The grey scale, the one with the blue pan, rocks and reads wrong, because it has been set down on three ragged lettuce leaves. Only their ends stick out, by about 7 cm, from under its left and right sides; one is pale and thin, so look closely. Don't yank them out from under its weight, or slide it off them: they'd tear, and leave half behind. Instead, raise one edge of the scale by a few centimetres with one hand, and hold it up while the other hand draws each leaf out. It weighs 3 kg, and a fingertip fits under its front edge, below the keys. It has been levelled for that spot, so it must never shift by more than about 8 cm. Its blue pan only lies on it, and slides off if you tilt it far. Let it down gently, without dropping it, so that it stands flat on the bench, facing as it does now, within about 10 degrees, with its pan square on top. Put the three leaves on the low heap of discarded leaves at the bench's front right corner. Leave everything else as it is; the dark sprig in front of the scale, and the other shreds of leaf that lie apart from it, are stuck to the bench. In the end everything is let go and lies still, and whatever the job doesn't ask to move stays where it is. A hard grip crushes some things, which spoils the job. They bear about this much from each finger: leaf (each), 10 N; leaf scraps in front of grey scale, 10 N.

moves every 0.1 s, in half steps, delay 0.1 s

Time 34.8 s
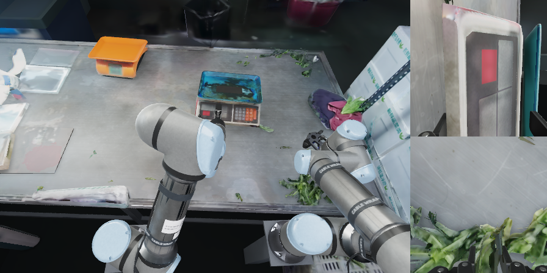C557 R621722355500600500580500560030 L519715427508544589504410544088

hold
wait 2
R500500500500498500536
R500498500500500500536
R500486500500500500536
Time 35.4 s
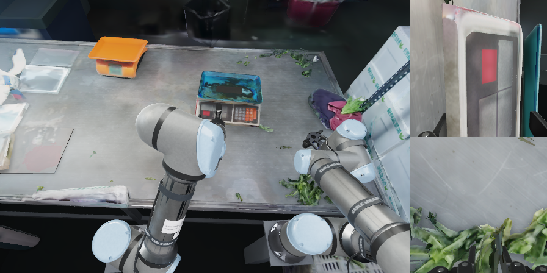C557 R620722355500600500580500560030 L519715427508544589504410544088

R500476500500500500536
R500476500500500500523
R500480500500500500507
R500488500
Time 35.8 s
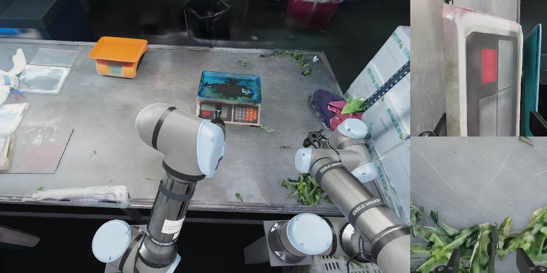C557 R620720355500600500580500560066 L519715427508544589504410544088

R500492502
R500496502
hold
hold
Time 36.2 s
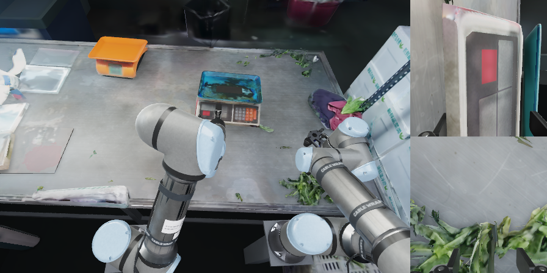C557 R620719355500600499580500560066 L519715427508544589504410544088

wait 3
R497496506
R490486525500494500500
R479472556500488500500
R461454595500480498500
R439436635498470498500
R413420671498462498500
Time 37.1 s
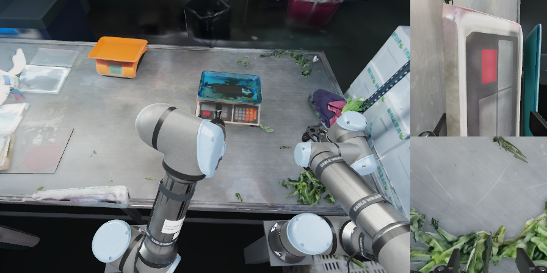C557 R618716361500600500577500564066 L519715427508544589504410544088

R383406700498456498500
R400426659498464498500
R375422675498460498500
R344418686498454498500
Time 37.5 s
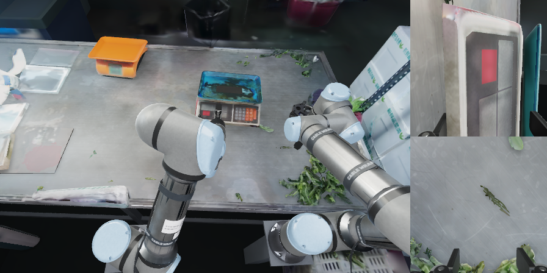C557 R607706383501600500566500575066 L519715427508544589504410544088

R369436648498462498500
R332430665498456498500
R297430672498452496500
R330444637498460498500
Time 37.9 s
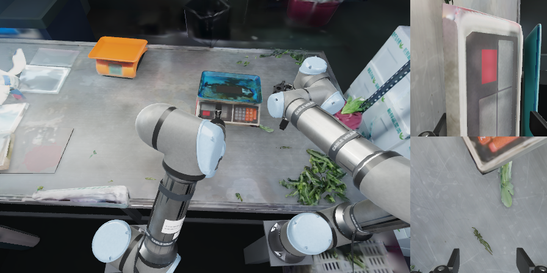C557 R590697403502600499552500585066 L519715427508544589504410544088

R292442643498454496500
R260444640498450496500
R303458608498460498500
R269460605498456496500
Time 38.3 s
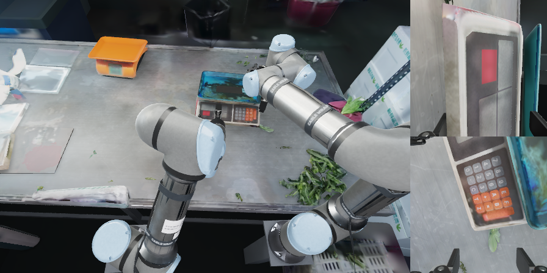C557 R565689421503600499535499594066 L519715427508544589504410544088

R246464592498452496500
R295474569498462498500
R271476561498458498500
R263482546498458498500
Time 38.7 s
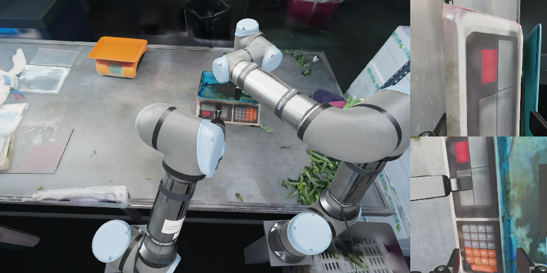C557 R538684432505600500517499599066 L519715427508544589504410544088

R250484534498456496500
R251490522498456496500
R272494508500460496500
R311498500500468498500
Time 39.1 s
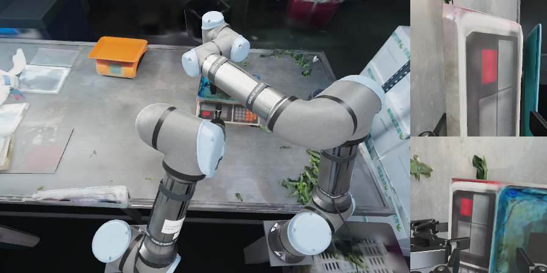C557 R509682437506600500500500600066 L519715427508544589504410544088

R360502495500476498500
R410504495500484498500
R448504497498492498500
R474504498
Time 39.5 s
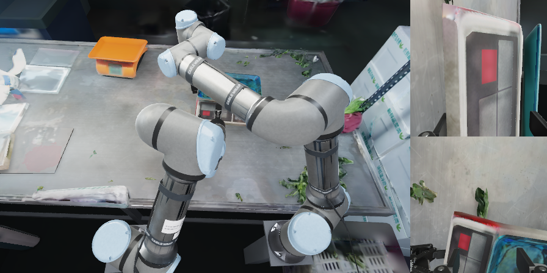C557 R490681437506600501488500599066 L519715427508544589504410544088

R488504499
R494504499
R498506500
R500504500
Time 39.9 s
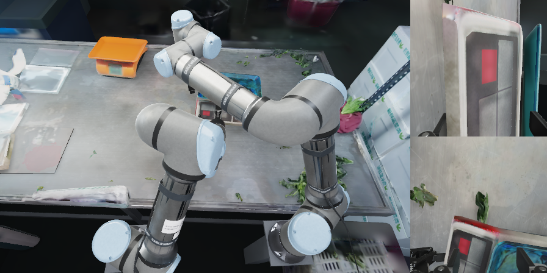C557 R488681437507600501487500599066 L519715427508544589504410544088

hold
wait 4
R494526501
R477592506502498500500
R461674506
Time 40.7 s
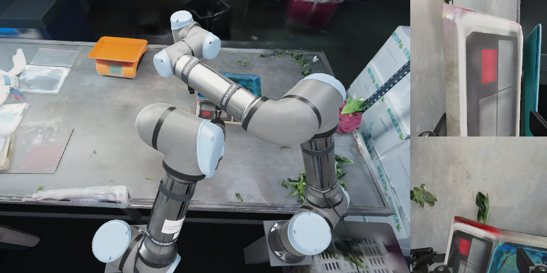C557 R488682437507600500487500599066 L519715427508544589504410544088

R452746499
R460712496
R467720487500496500500
R477680484
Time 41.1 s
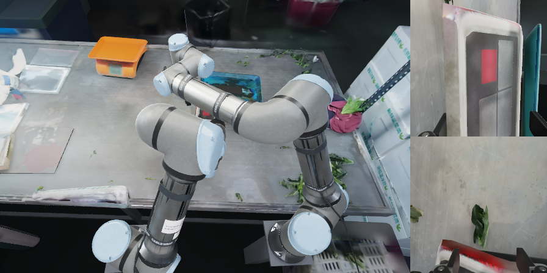C557 R483706438507600501487500599066 L519715427508544589504410544088

R487632487
R493584489
R497548494
R498524496
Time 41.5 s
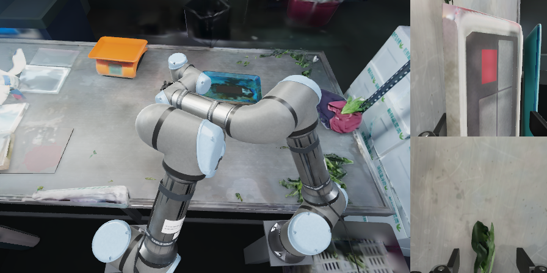C557 R481723436507600501486500599066 L519715427508544589504410544088

R498512498
R498506498
hold
hold
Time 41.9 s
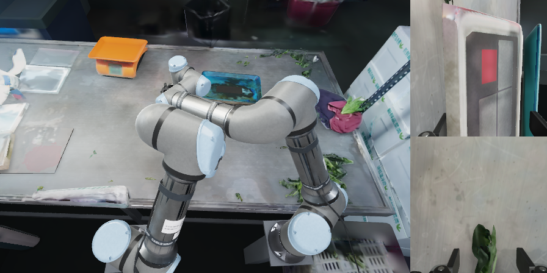C557 R481725436507600501485500599066 L519715427508544589504410544088

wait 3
R502508502
R502516502500500496500
R502526502
R504532502501500494500
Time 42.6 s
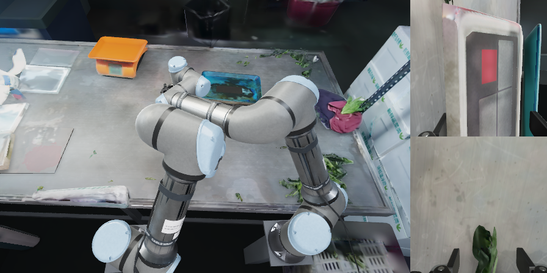C557 R481726436507600501485500599066 L519715427508544589504410544088

R504534502
R504536502501500494500
R504536502
R504538502
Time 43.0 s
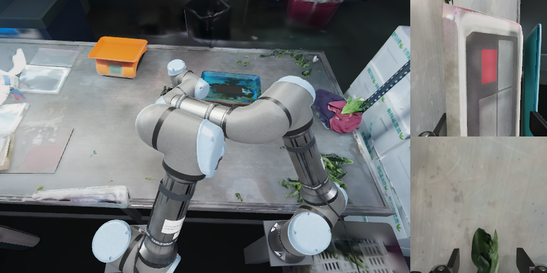C557 R481730436509600501485500599066 L519715427508544589504410544088

R504534502
R504528502
R504520500502500500471
R502512500502500500471
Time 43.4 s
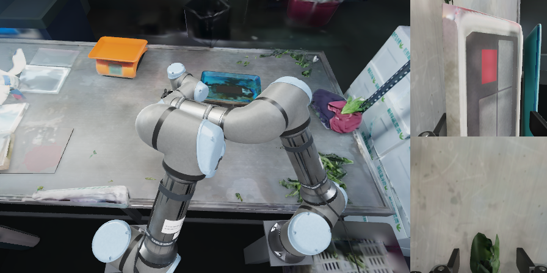C557 R481734436511599501485501599066 L519715427508544589504410544088

R502508500502500500471
hold
R500502502500502500484
R500500502
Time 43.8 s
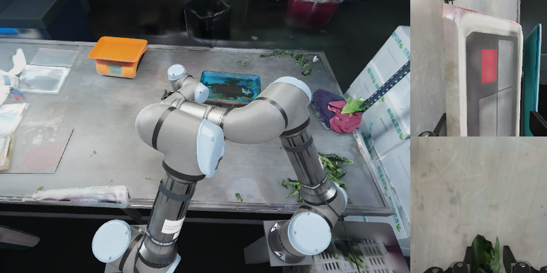C557 R481735436510599502485500599038 L519715427508544589504410544088

hold
hold
hold
hold
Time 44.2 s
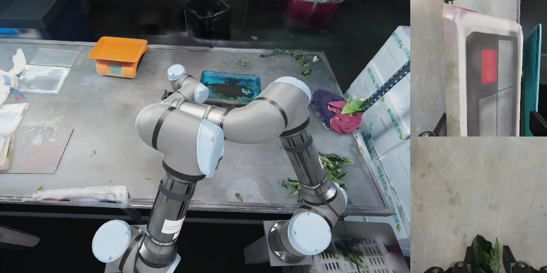C557 R481735436511599502485500599038 L519715427508544589504410544088

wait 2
R492496501500500504500
R480492504499498506500
R469490507499498510500
R461488508499498512500
R457486510499500514500
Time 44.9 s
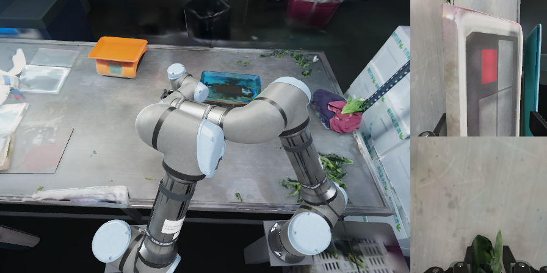C557 R480735436508600501485500599038 L519715427508544589504410544088

R457486510499500514500
R465488507499500512500
R467490507499500510500
R469490505499500510500
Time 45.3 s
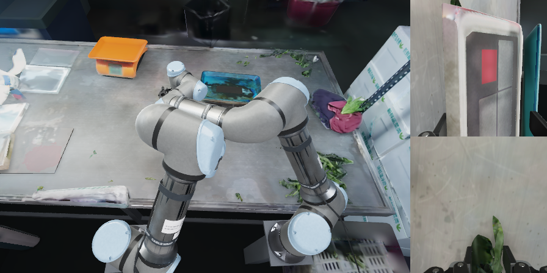C557 R475733437503600500485500599038 L519715427508544589504410544088

R471490505499500508500
R469484507499500510500
R467480507499498510500
R467474507499498510500
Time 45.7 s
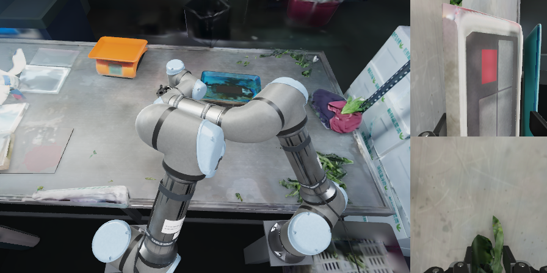C557 R471732438499600500486500599038 L519715427508544589504410544088

R467468507499498510500
R469466507499500508500
R471464505499500508500
R478472504
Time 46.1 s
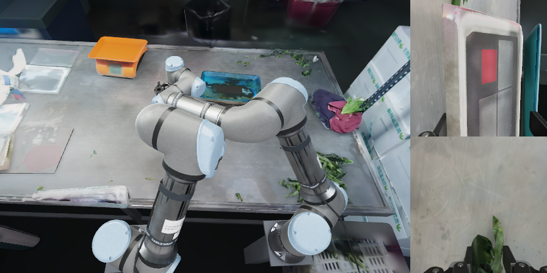C557 R467728439495600499485500599038 L519715427508544589504410544088

R486480503
R492488501
R496492500
R498496500
